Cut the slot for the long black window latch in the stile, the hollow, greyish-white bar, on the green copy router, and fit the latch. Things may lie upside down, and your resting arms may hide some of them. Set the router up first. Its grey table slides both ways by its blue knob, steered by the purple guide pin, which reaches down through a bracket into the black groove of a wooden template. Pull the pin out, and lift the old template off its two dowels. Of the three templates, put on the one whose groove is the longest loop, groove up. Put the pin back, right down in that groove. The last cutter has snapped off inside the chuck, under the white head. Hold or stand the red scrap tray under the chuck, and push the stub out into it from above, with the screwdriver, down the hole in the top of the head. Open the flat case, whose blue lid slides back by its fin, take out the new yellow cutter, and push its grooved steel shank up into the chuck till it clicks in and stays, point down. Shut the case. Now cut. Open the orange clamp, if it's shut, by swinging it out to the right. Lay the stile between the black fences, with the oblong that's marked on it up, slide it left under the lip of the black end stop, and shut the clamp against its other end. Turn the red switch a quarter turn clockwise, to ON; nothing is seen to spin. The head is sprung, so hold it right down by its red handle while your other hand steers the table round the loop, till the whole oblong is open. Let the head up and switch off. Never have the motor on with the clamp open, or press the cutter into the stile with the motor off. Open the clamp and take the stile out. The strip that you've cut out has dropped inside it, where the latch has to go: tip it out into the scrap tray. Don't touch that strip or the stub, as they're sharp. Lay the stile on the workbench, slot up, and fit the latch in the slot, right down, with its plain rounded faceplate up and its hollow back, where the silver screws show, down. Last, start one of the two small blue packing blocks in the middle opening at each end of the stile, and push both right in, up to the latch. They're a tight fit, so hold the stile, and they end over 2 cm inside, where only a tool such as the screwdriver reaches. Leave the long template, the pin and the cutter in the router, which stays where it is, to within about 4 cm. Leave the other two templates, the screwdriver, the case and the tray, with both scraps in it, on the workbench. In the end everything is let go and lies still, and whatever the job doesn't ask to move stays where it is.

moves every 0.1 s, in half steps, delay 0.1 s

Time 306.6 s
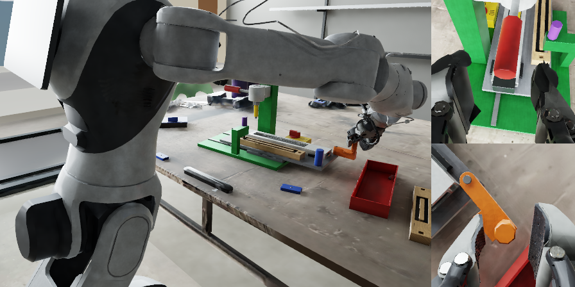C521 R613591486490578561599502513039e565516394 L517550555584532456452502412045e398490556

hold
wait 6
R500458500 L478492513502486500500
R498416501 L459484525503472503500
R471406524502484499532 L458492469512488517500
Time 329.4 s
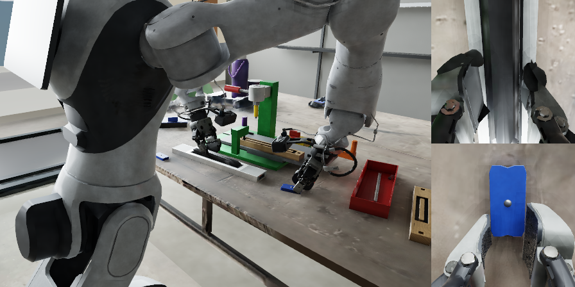C521 R561609443464592516545502589026e562488390 L505603497536590477437505422028e429504555

L498506500
L496504499
hold
hold
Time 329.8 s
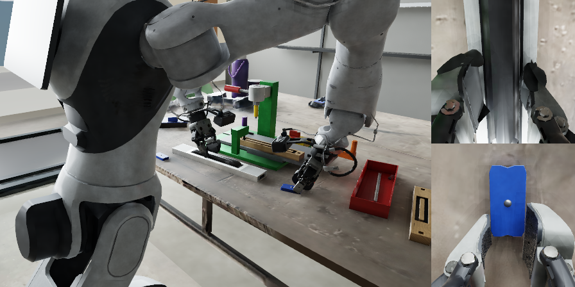C521 R561609443464592516545502589026e562487389 L505603497539589476438505422028e428505556

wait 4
R492472506503502505490 L498502500500500502514
R486442513506504510490 L498502500500500502511
R470452536517514521490 L489462501500502502509
R455478548525522531490 L482422506
R444494550526526537490 L451436516501504496508
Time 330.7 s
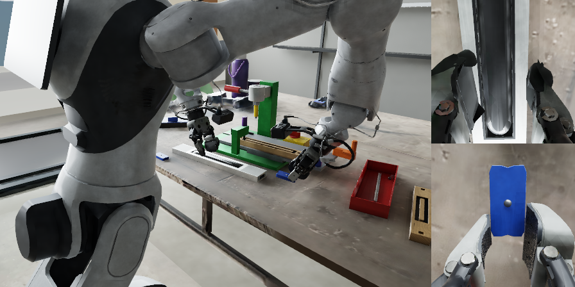C521 R556601448455586526551501586026e561487386 L503599497537590475438503422037e424503556

R444496552525526539490 L413472528501508496507
R466498529515514524490 L389498530500506502500e371504503
R490502506502504507490 L392502529500506502500e364512491
L390506526500506502500
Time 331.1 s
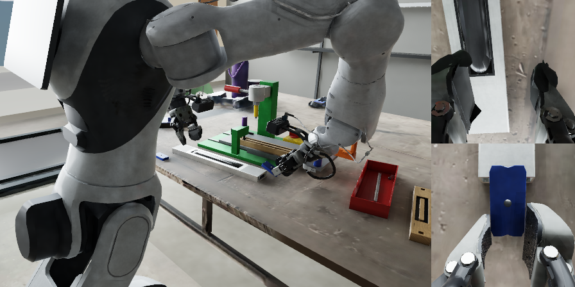C521 R547601456443570543562502578026e563494384 L483594503536589473433505426044e399500556

L388506528500504502500
L390504528498504500500
Re500492510 L394504529498504500500
Re500492510 L440502518
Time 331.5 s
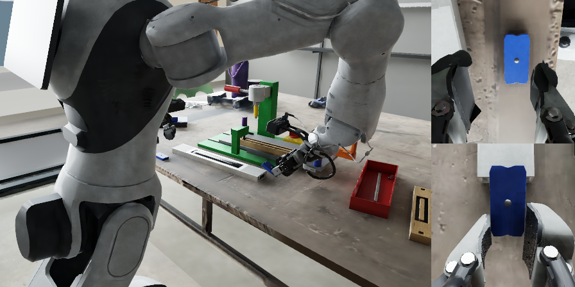C521 R547600456444570543562502578026e563493384 L459596509534590471429505430044e375501548

L486498505
hold
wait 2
L507522496
L513548491
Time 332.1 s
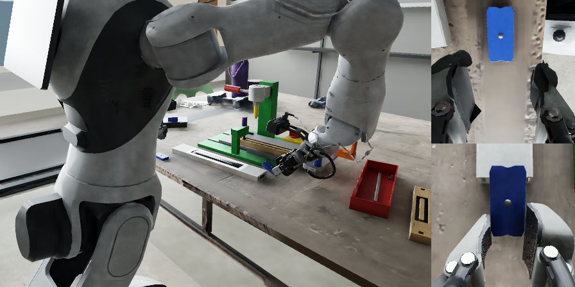C521 R547600456444571543562502578026e563493385 L458596509535589472430505429044e368502544

L505556489
L500552492
L499538496
L497526497
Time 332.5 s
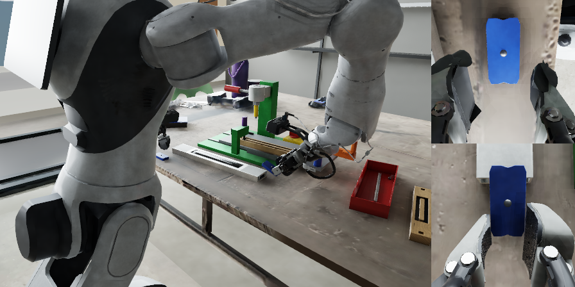C521 R547600456444571543562502578026e563493385 L460606508535589471430505429044e376503549

L498514500500500500460
L500506500500500500460
L500502500500500500470
L500502502500500500475
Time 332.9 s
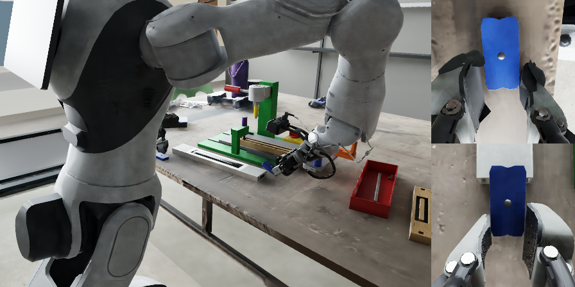C521 R547600456444571543562502578026e563493385 L460608507535589471429505429026e378503550

L500502502500500500475
L500502502500500502475
hold
hold
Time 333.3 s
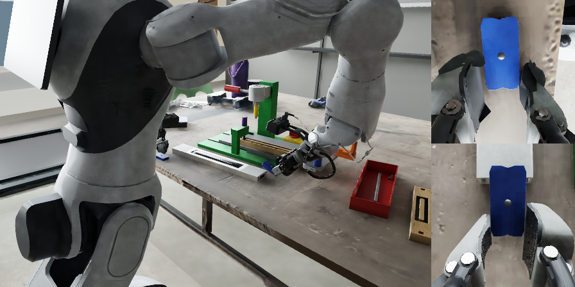C521 R547600456444571543562502578026e563493385 L460608507535589471429504429026e378503550

hold
hold
L501472511499498498490
L503442519496496493490
L520454552484490480490
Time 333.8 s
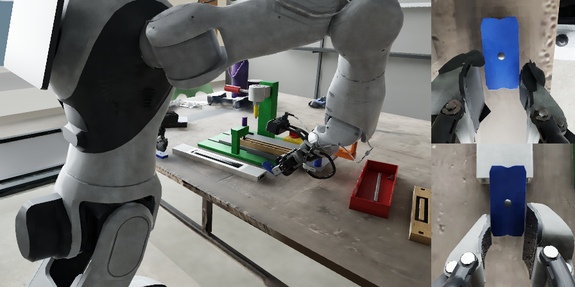C521 R547600456444571543562502578026e563493385 L459603509536588469430504429026e374503548

L528480579475486469490
L523498605473482468490
L521500604469484467490
L508506568484490483490
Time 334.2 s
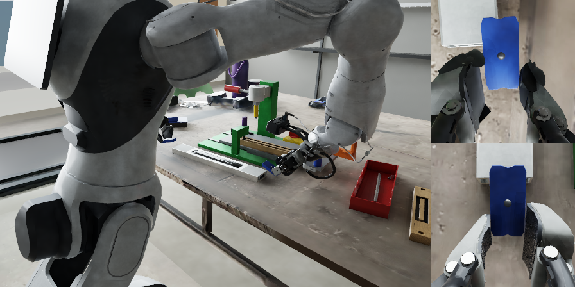C521 R547600456444571543562502578026e563493385 L466598523557570457437504423026e367502544

L494512525
L498502500
hold
hold
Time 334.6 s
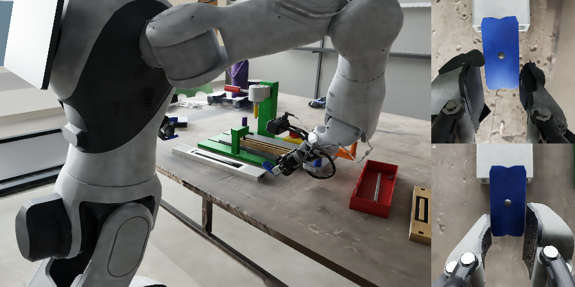C521 R547600456444571543562502578026e563492385 L466599528561566456439503421026e369502545

hold
R500510498493500488490 L500510500510502511490
R501518496483500477490 L500520500519502521490
R499518498480498474490 L507516498521502524490
R499518496480498474490 L507514498521504524490
R499518496478498474490 L507514498521504524490
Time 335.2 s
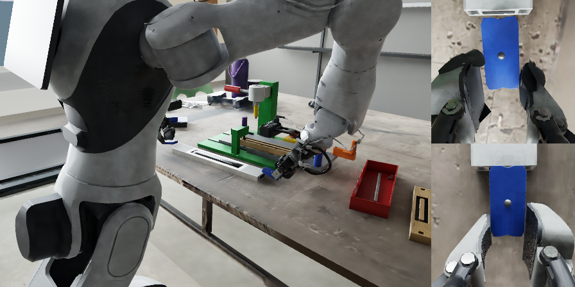C521 R548605455458585532563501578026e562488389 L465604529547582466438503422026e372502547

R499518496478498474490 L507516498521504524490
R494512500487496484490e500492518 L510508494513504514490
R488504505e501504504 L515502491
R490504506 L509502496
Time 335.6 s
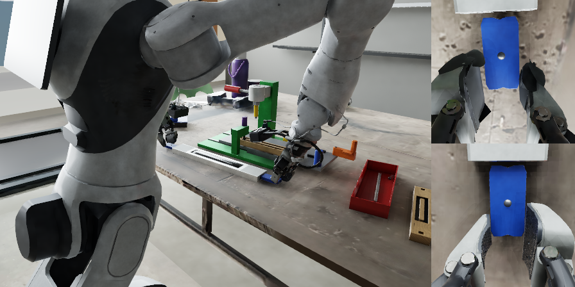C521 R548607455468592523562502578026e562484393 L466607528537589474436504423026e379501551

R495504505 L505502497
R495502505 L505504497
R495502505 L505504497
R492502508 L510502494
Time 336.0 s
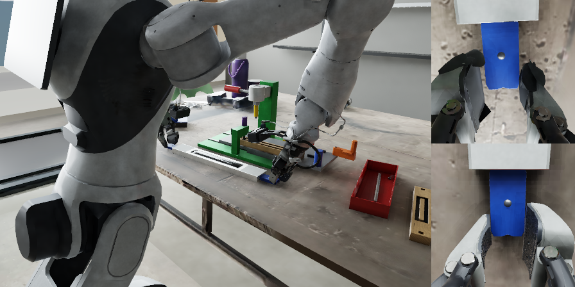C521 R547608456468592523562502578026e562485394 L467607527537589474436504423026e381501552

R487502509 L513500491
R490500506 L508500494
R490500506 L508500494
R492500508 L510500494
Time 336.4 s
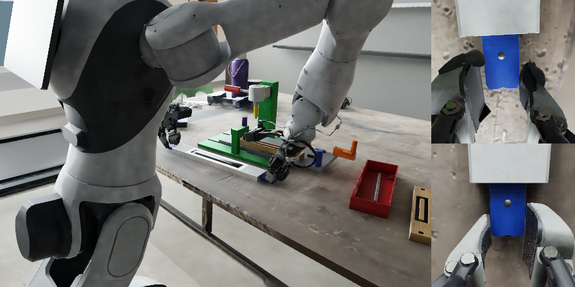C521 R545608457468592523562502578026e562485395 L469607526537589474436504423026e382501552

R492500508 L508500492e504508501
R492500506 L508500492e502508500
R490500508 L508500492
R488500507 L510500492
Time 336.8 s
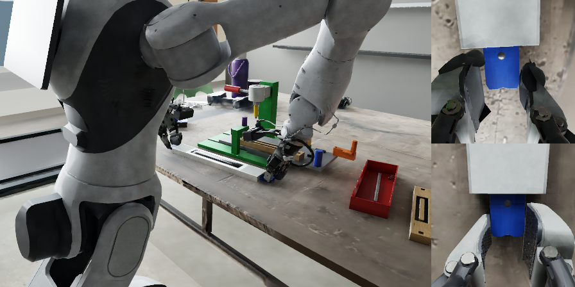C521 R544608458468592523562502578026e562485396 L470607525537589474436504423026e383502553

R493500504 L507500496
hold
hold
hold
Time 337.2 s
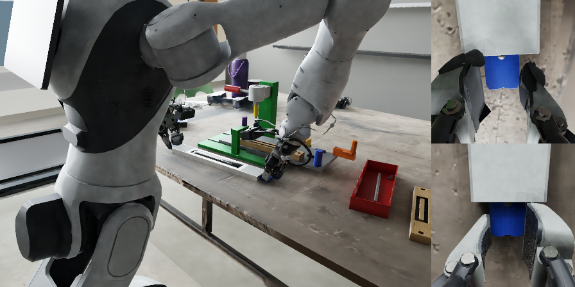C521 R542608459468592523562502578026e562485397 L471607524537589474436504423026e385503553

R500500502500500500517 L500500500500498500517
R500500502500500500517 L500500500500498500517
R500500500500500500514 L500500498500500500514
hold
hold
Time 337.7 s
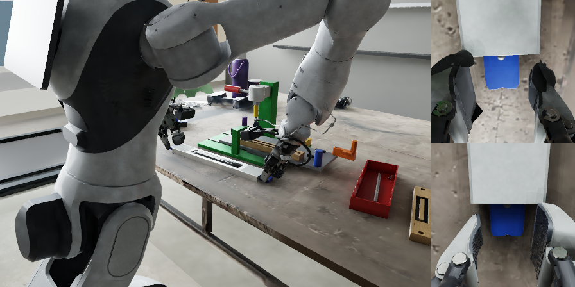C521 R542608459468592523562502578041e562484397 L471607524537589474436504423041e384502553

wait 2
R497460503 L500458508500494500500
R492420506 L502416517501490502500
R467418535498500493534 L511424538504478501514
R441438553493502488534 L512450552505468503514
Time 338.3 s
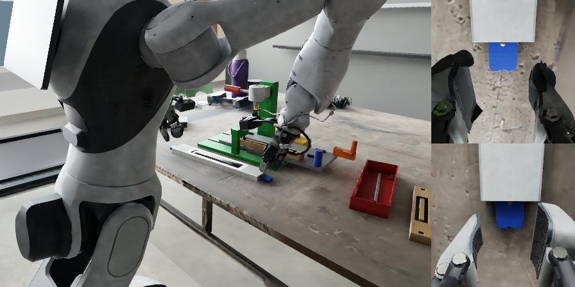C521 R540599460469592522563503578047e560479396 L471598527536590477442502419044e380500551

R418458562491498485521e481466567 L505468569504454507508
R416472563489496485505e482480582 L507472580506446510500
R407492565489496487500 L497480578503444511500
R409508568489496487500 L491484570500444510500
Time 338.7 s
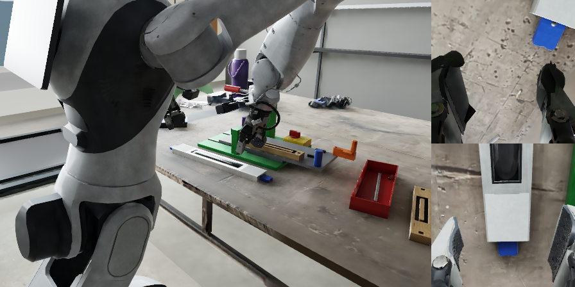C521 R523591475480597515565501576075e554473413 L470591543535594493478502403054e376499549

R409524566489496487500 L482488564497444512500
R413532567489498487500e465538615 L479490561497444512500
R445520538493498494500e484534564 L475494558495444511500e489510493
R476506513 L473496557493444511500e489510495
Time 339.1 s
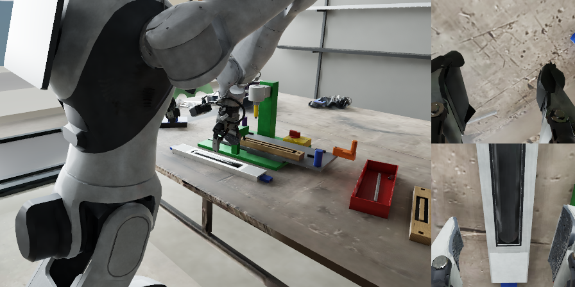C521 R510595485488599508564502577075e548475432 L465590554528596503514499401054e375499549

L470498552493442511500
L468500552493442511500
L467500549491444510500
L465500551493444511500
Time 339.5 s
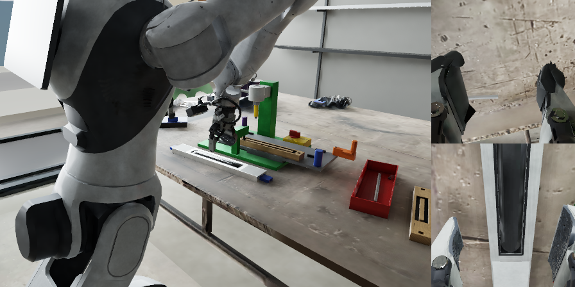C521 R508595486488599507564502577075e548476434 L457590565516599506558496419054e374500548

L465500551493444511500
L463502548491444510500
L462504546491442510500
L462504544491442510500
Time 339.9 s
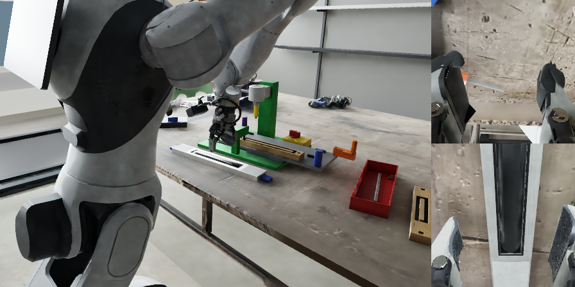C521 R508595486488599508564502577075e548476434 L448590574505600504587497451054e374500548

L460504544491444510500
L458506543492444508500
L455510540490444508500
L450512537490442508500
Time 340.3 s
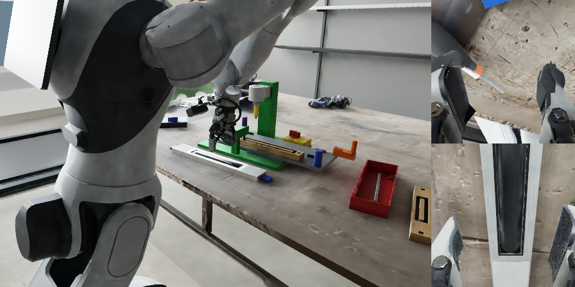C521 R508595486488599508564502577075e548476434 L440591579499600498599501485054e374500548

L439518530491442504500
L431524522489442501500
L423524520489440501500
L418524521490436500500
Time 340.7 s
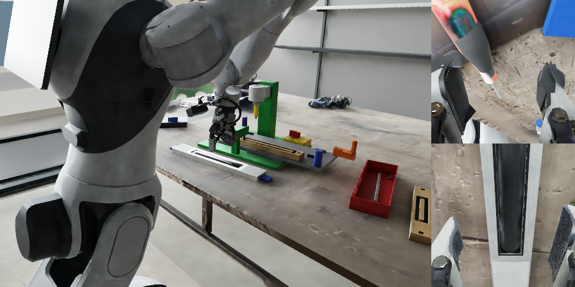C521 R508595486488599508564502577075e548476434 L429596581500599488597503525054e372497547

L442514518496460501500
L477504511500490500500
L502496507
L499500504
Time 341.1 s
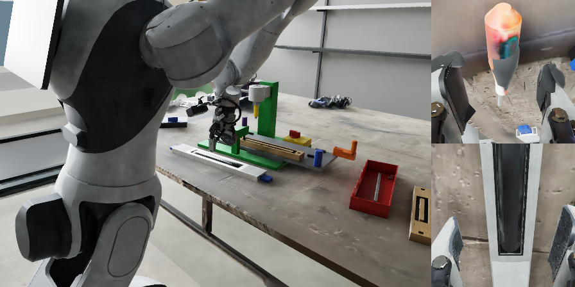C521 R508595486488599508564502577075e548477434 L420598583503599484589504545054e369495545

hold
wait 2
R491524510 L508518484
R482548522 L518536468500504500500
R480556516 L515546465500506502500
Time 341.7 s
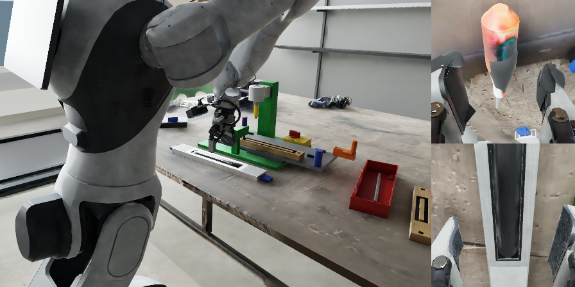C521 R507598488488599508564502577075e547478436 L422600581504599485589503545054e370495545

R487554509 L508546477
R493540502 L501536488e534482519
R496530499e506530508 L497526495e533482517
R500516498500500500460e506518501 L493514502501502502460
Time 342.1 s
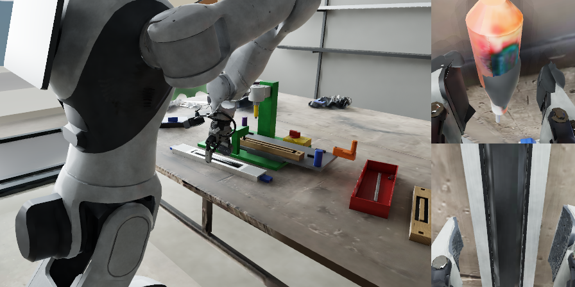C521 R505607490488599508564502577075e546485441 L424608577503599485590504544054e375493548

R499506498500502500460 L496506501500502500460
R500500500500500500460 L498502501500500500460
R500500500500500500460 L500500502500500500470
R500500498500500500460 L500500502500500500470
